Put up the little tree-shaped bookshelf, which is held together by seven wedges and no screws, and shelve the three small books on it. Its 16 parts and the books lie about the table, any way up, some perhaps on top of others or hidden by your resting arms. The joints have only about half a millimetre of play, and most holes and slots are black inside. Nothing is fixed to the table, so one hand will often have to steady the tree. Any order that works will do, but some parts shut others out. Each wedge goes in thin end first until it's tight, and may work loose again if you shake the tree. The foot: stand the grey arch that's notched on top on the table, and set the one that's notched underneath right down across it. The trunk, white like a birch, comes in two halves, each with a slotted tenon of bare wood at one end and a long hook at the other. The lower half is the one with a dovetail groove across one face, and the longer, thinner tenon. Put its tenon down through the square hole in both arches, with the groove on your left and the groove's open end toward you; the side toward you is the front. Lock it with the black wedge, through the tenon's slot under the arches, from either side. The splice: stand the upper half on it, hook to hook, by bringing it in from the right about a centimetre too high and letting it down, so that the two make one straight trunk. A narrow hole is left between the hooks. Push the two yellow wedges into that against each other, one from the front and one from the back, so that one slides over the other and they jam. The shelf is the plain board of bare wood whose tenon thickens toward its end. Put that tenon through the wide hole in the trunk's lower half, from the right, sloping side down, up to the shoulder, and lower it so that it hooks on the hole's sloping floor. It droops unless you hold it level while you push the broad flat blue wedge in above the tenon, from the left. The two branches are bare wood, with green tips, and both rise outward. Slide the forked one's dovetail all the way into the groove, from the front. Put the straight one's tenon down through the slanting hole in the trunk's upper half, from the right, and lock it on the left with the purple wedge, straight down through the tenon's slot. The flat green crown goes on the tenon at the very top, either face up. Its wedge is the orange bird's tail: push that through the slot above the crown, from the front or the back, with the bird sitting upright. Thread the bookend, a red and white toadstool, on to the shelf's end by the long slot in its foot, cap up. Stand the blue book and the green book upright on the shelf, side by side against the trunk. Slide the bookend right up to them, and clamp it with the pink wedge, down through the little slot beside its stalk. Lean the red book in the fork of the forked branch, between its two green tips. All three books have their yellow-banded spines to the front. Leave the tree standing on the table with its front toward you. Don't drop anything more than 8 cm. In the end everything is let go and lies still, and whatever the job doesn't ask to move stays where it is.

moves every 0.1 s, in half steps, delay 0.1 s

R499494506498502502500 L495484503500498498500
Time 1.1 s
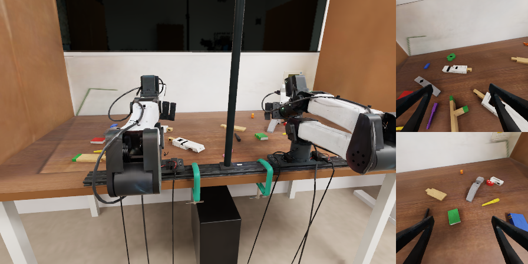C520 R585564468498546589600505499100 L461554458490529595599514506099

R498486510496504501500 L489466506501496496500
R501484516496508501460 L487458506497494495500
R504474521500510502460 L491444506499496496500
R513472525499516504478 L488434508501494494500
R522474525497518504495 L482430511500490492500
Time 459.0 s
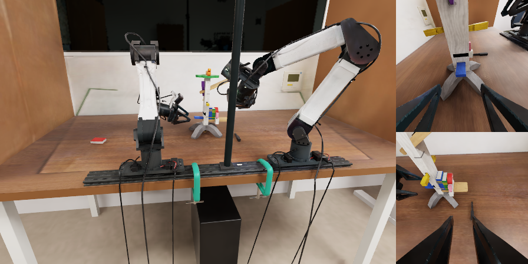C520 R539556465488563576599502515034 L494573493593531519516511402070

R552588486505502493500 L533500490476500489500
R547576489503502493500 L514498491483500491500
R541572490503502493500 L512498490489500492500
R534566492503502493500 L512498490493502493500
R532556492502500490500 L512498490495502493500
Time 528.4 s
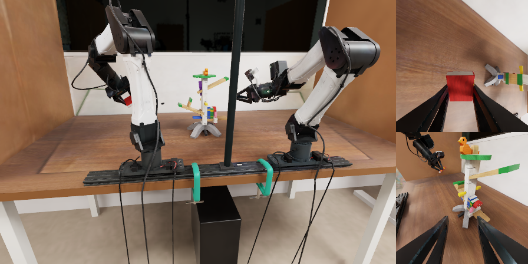C520 R541545475410526536537498593050 L428551481527578556586454523039

L591456516540550495490
L589454515542550496490
L589456513542550496490
L589456511542550496490
L590456509542550496490
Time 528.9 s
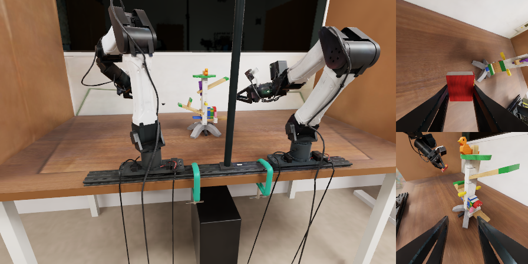C520 R541545475410526536537498593050 L441546485544568559588453489039

L588458509542550496490
L588460507540550495490
L586462507540550494490
L584464510540550494490
L579466513540550494490
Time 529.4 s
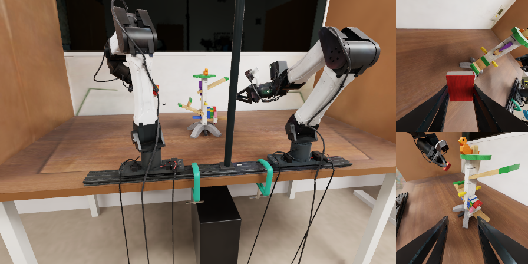C520 R541545475411526536537498593050 L455541488560557556580460455039

L577464515542548494490
L575464515544548494490
L573466512542548494490
L573470512542548492490
L571472514544546492490
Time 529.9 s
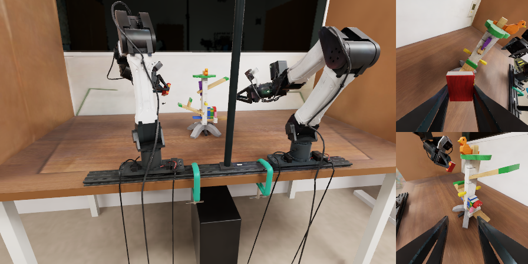C520 R541545475411526536537498593050 L468540490575548545562470428039

L569478513544546492490
L569480511544546492490
L565488511544546492490
L561494510544542492490
L543490508538532491490
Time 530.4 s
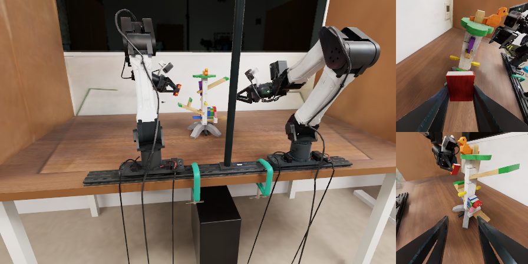C520 R541545475411526536537498593050 L480541492586542529538485409039

L533492506531522490490
L527494507525514488490
L527498505518512489490
L526498503514510489490
L524498503512508488490
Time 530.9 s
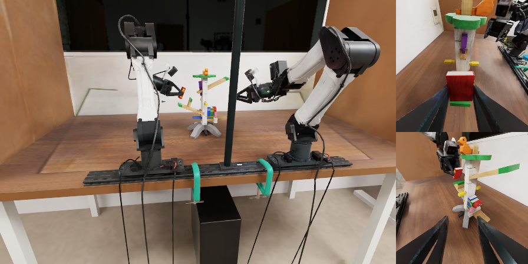C520 R541545475411526536537498593050 L485544493589539522525496403039

L522498502511506488490
L524498501509506487490
L525502499507506487490
L521500496505504487490
L518496493503504486490
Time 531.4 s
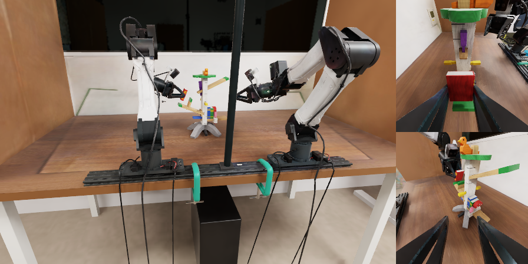C520 R541545475411526536537498593050 L486546494590539521522502402039

L516494491501502486490
L516492493501502486490
L516492491501502486490
L516492493501502486490
L513492494502502490490
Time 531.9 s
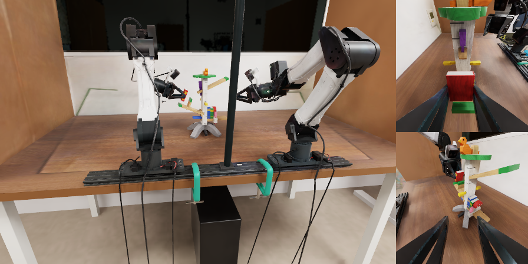C520 R541545475411526536537498593050 L487547494591537520521501402039

L509492498502500492490
L504494499
L500496498
L500496500
hold
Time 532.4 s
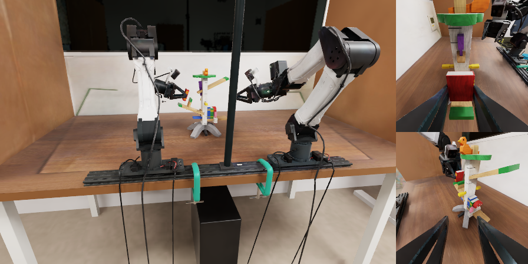C520 R541545475411526536537498593050 L489546493592533520521501402039

hold
L502508500
L506514501498500500490
L506514501
L506514501
L506518501
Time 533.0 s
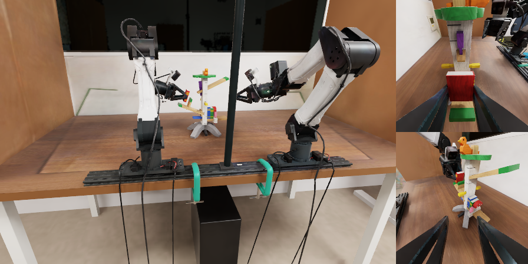C520 R541545475411526536537498593050 L489547494592533520520503402039

L506520499494500499490
L504520499492500498490
L504522501494500499490
L502520500494498499490
L502516500492498498490
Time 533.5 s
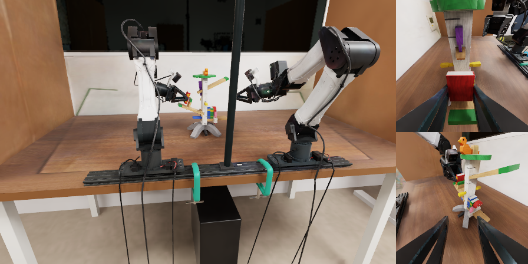C520 R541545475411526536537498593050 L490550494592533520520504402039

L500512500492498498490
L502508500494500499490
L502508500494500499490
L500508500494500499490
L500508502
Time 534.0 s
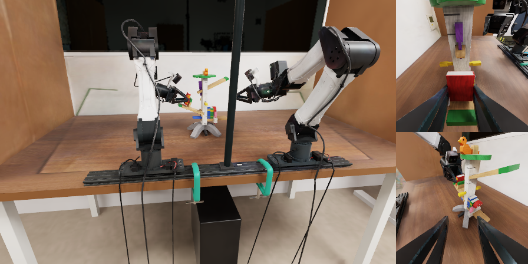C520 R541545475411526536537498593050 L490551494592533520520503402039

L500504502
hold
hold
hold
hold
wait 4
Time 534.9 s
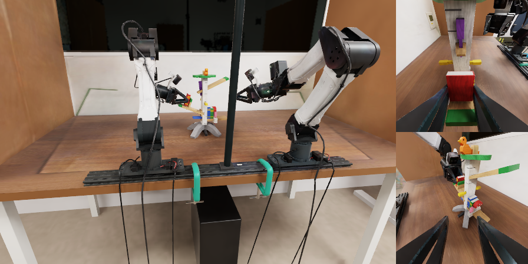C520 R541545475411526536537498593050 L490552494592533520521501402039

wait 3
L500502500
L502506500
L502508498
L505508497
L503508496
L503508496
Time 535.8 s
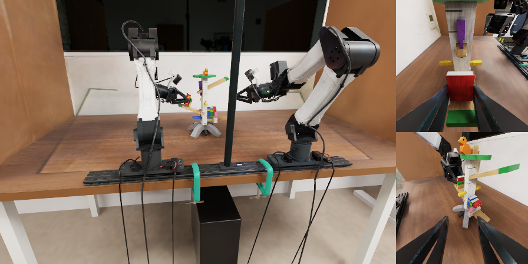C520 R541545475411526536537498593050 L491551494592533520520501402039

L501508496
L501508496
L501508496
L501508494
L501508494
